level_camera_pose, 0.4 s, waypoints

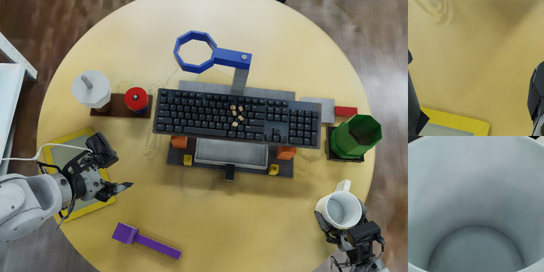R 341 865 97, -31 14 94, 95 0 31, 102. L -203 767 165, 57 71 42, 59 0 -81, 70. Camera 918, 0 95 31, 100 0 0
R585716274469514594595500531102 L449692291557571542559500419070

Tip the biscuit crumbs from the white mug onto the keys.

R585716274469514594595500532120 L449692291557571541559500419070
